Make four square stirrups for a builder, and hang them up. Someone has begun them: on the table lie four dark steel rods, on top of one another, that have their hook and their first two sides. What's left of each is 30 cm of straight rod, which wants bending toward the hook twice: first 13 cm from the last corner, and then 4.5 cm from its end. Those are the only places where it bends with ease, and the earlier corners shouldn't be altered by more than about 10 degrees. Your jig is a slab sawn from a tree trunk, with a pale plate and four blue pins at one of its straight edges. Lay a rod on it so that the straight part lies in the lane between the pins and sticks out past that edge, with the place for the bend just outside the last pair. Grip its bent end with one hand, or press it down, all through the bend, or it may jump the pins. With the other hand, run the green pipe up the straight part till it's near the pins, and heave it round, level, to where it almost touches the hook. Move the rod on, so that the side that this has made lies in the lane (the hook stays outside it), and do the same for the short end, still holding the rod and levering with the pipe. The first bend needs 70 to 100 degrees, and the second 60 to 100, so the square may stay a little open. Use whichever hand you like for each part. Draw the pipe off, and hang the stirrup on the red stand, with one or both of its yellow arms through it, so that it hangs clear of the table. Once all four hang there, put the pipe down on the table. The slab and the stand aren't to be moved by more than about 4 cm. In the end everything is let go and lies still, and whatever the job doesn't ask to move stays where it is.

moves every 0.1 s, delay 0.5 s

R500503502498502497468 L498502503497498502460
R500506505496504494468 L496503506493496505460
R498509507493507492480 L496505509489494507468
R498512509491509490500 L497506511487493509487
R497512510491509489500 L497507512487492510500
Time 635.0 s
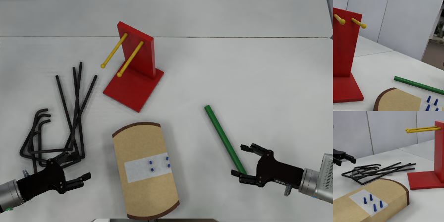C570 R543685286414534538543511589064e572639229 L450686284584529545553475419064e421637225

R496512510491509488500e489507472 L497507512488492509500e518503497
R497511510491509488500e503506462 L496507512487492509500e513502498
R504513507492511489500 L493507512487492510500
R506513509492510488500 L493507512487493510500
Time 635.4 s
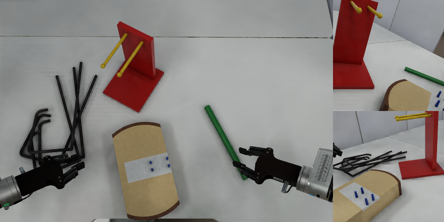C570 R544688288421546541552514584032e566641227 L447688287578542547561469427021e426638225

R503512510491509488500 L493506512487493510500
R503512511491509488500 L492506513487492511500
R503511511492509488500e504500503 L493506513487492510500
R501510511492509487500e503499508 L492506513487493510500
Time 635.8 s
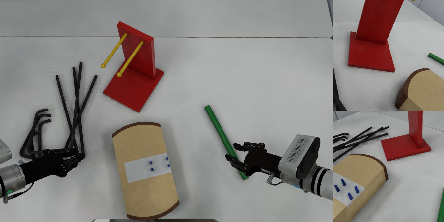C570 R542693293436564542565515575032e561643219 L445691292565561545574465442019e434640225

R504510512492509487500 L491505514487493511500
R502509513492508487500 L493504514487493511500e489492518
R498510511491508488500 L493505514487493510500e485490520
R498509511491507488500 L488505514488493510500
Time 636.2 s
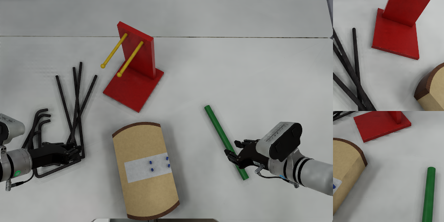C570 R543699297456581539578514561032e561643217 L442694297548580536586466462019e435639229

R500509512491507488500e500491533 L489504515487493511500
R498504509496504493500e507493521 L495501510493496507500
R502499505 L496499510495497506500e488488515
R503500501 L494503507491495506500e485484519
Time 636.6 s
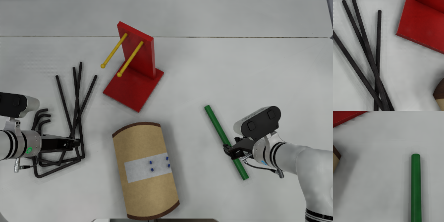C570 R544704301477592531588506547032e561642224 L439697302532592523594472479019e433635237

L492501510493496506500
Re518497504 L495499509497498504500
Re522495505 L497500506497499503500
R506500501 L497501505496497503500e491486513
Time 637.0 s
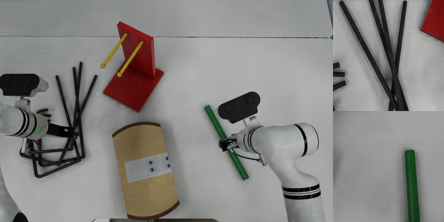C570 R544707304489596525591500541032e561640232 L437698305521597513597480490019e432631246

L497500507496497504500e491484514
R497501498 L496500507496498503500
Re522493506 L497499507496498503500
Re526492507 L498499506496498503500
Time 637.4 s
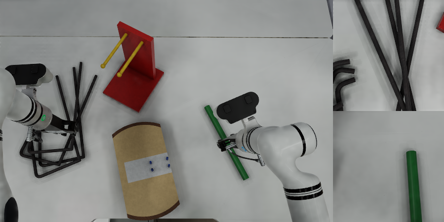C570 R543707304489596525591500541032e564639233 L435700308514599504599486497019e428625252

R506499501 L498499505498499502500
L499499504
R498500498 L499499502
R498500499
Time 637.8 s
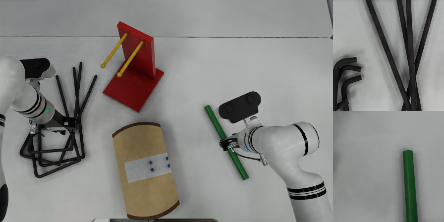C570 R543707304489596525591500541032e566639233 L434701309510600498600490502019e427620258

hold
hold
hold
hold
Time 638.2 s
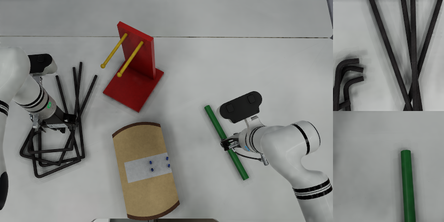C570 R544707304489596526591499541032e571637234 L433701310508600495600492503019e428616261

hold
hold
R499509501 L501508499
R498515503 L502515499
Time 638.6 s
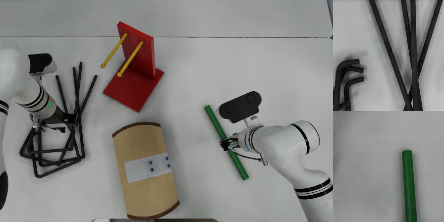C570 R544706304489596526591500541032e572637234 L433700310508600495600493503019e428616262

R497515503e506496505 L503516497500500500500
R497511503500499500500e510494507 L502512498
R501508504 L501510498
R501507503 L500509497
R499506502 L501507498
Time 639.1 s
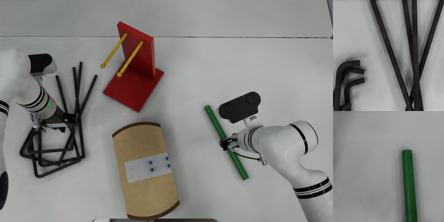C570 R544709305489596525591500540032e572637235 L433702310507600495600493504019e428616261

R498505501 L501506499
R498505501e506496505 L501506499e496499500
R498505501e508495506 L501505500e496499500
R502503503 L501505500
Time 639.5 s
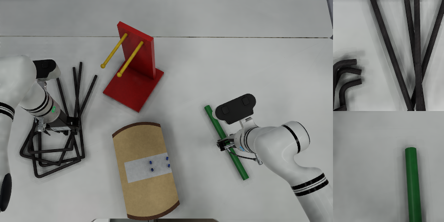C570 R544714306489596525591500541032e574636236 L434707310507600496600493504019e429616261

R501503502 L500504499
L501502500
L502501500
hold
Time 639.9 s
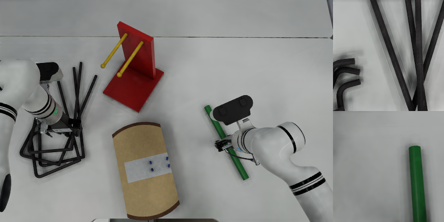C570 R542716306489596525591500541032e575635237 L434709310507600495600493503019e429616261

hold
hold
hold
hold
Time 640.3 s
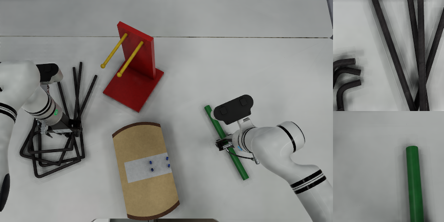C570 R543717306489596525591500541032e576634238 L434710310507600495600493504019e429616262

R500500500500500500467 L500501499500500500481
R500500500500500500467 L500500499500500500481
R500500500500500500481 L500500499500500500491
R500500500500500500483 L500500499500500501492
R500500500500500500483 L500500499500500501492
R500500500500500500483
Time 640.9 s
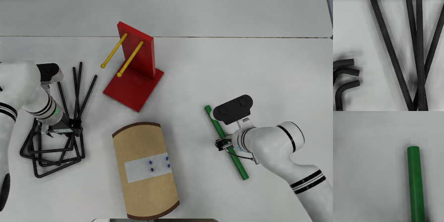C570 R543717306489596525591500541019e575634238 L434710310507600496600493503008e429616262

hold
hold
hold
hold
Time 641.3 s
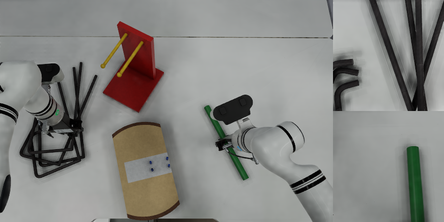C570 R543717306489596525591500541018e575634238 L434710310507600496600493503008e429616261

R501491500499501500490 L506492495
R502483501 L512484490
R506481505499508499490 L518483484500505499492
R511484505498514498490 L520484482500509499492
R512489506497515498490 L522489484501514499492
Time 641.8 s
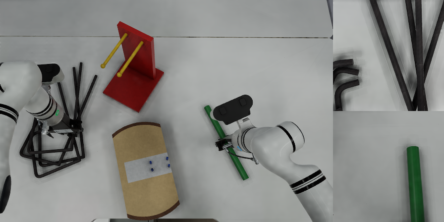C570 R543717306489596525591500541018e576634238 L434710310507600496600493503008e429617261

R512493507497516498490 L521494487502518500492
R513496506497518498490 L521496487502519500492e497506493
R512495505497518498490e497491515 L521496488502519499492e495504494
R512495505496517498490e498489517 L520496489501518499492
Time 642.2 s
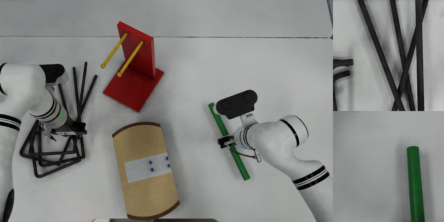C570 R545712306492597523594500533018e575633240 L439704305507600496600493499008e429622256

R515494507496517498490 L520496490502518499492
R515494506498518498490 L524496489502519499492
R514495505498518498490 L524497489502519499492
R514496503498518498490 L525497489501520499492e499499501
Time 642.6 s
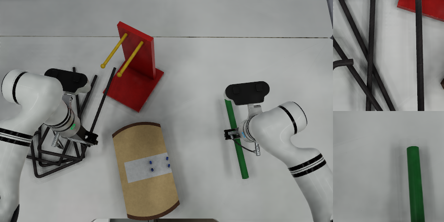C570 R550709308501598519600498504018e573631245 L449701299506600497595494469008e429626252

R513496503499517498490 L526497489501519499492e498497503
R513496502500517498490 L526496492503519499492
R514497501500518498490e504493507 L527497493503519499492
R514497500501518498490e506493506 L529498491502520499492
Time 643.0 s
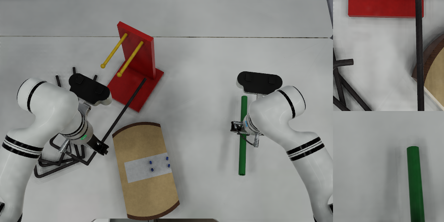C570 R556708310507599512597495478018e571628251 L457699295505600499583495444008e430627250

R516496502502518498490 L529497492502520499492e503495507
R515497500502518498490 L531497492502519498492e502493509
R515497498502518498490 L529497493503519498492
R514498497503518498490 L529497493503520499492
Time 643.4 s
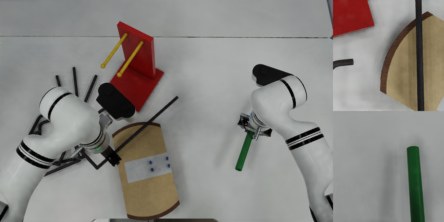C570 R561707310513599508588493453018e570626253 L467699290505600499564496423008e431627251

R514499496503516499490 L529498492502518499492
R509500497501510499490e509497500 L521498495501512499492e503491510
R510499497502512499490e510496500 L509499498501504499492e495490510
R514497499504516498490 L501498503
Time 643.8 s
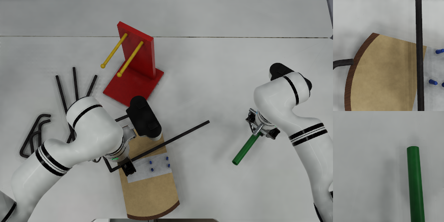C570 R567706310517598508574492433018e571625254 L476698286506600500543498410008e433626253

R516498497504517498490 L500498503
R512500495503514498490 L503499501
R509500496503511499490 L503499500
R505500498501506500490e509496500 L502499500e495491508
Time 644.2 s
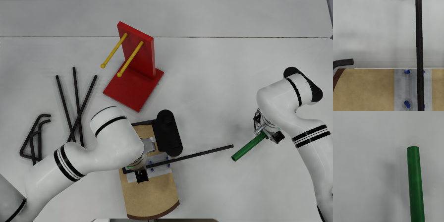C570 R571706308520598507556494418018e572625253 L485698283506600501523500403008e436624255

R506499498501505499490e509494502 Le494490509
R508497500502506499490 L499499503
R507498500502506499490
R507499498501507499490
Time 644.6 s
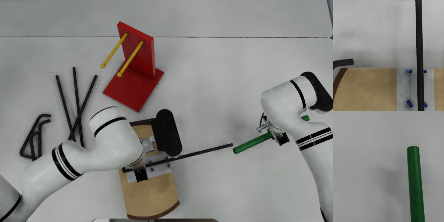C570 R576705307524597507538498407018e574625252 L485698284506600502524500403008e434622257

R506499498501507499490
R506500498501506499490 Le496491507
R504500499501503499490e506497501 Le496492507
R502500499e506496501
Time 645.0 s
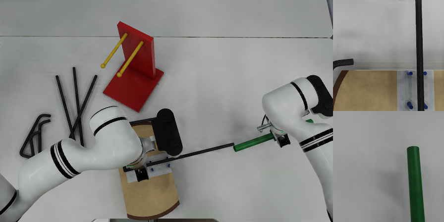C570 R577705307525597507532499405018e576625252 L485697284507600502523500403008e433621258

R502499501
R502498502
R501499501
hold
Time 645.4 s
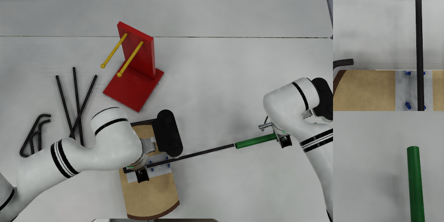C570 R579705306527596506524500403018e576625252 L485698284507600502523500403008e432620259

hold
hold
hold
hold
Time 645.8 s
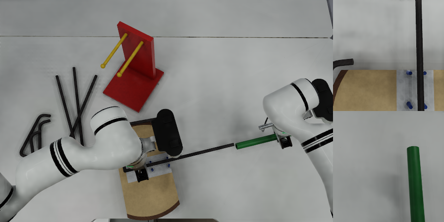C570 R579705306527596506523500403018e577624252 L485698284507600502523500403008e432619260

hold
R499501501 L500506500
R498502501500500501490 L500510500
R496502501 L499511500
R497502501 L500507500
R498501501 L500506499
L500506499e498497503
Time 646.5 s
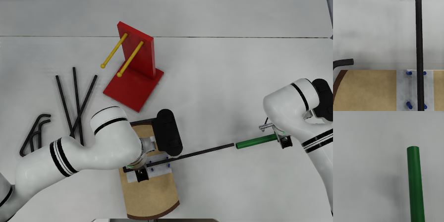C570 R579705306527596506523500403018e577624252 L485698284507600502523500403008e432619260

L499506499e498496503
L499504501
Re503496502 L500505501
Re504496502 L500505500
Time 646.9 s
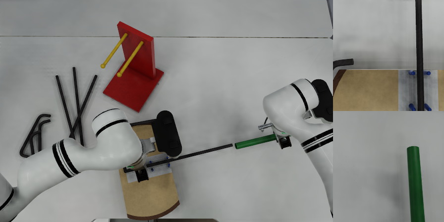C570 R579706306527596506523500403018e577624252 L485701284507600502524500403008e432619259

L501505499
L500503499
Le499497503
Le499497503
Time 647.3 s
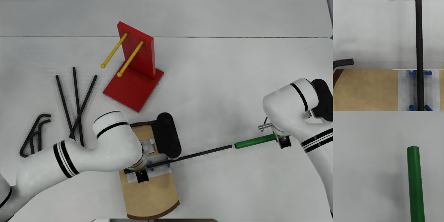C570 R578706306527596506523500403018e577624253 L485703284507600502524500403008e432619260

hold
hold
hold
R498500500
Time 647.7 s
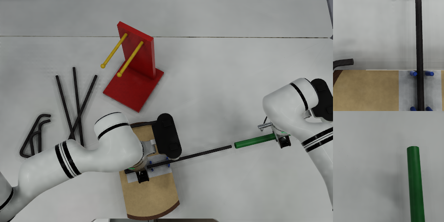C570 R578706306527596506523500403018e577623253 L485705284507600502524500403008e432619259

R495499500
R492499499
R491500498
R489500497
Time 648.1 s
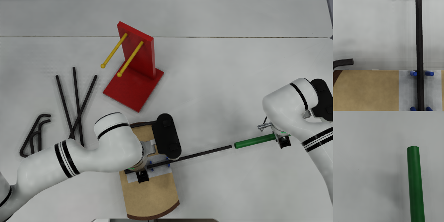C570 R578706306527596506523500403018e577623253 L485705284507600502524500403008e432618260

R488500497
R477500494
R467500492
R461501491
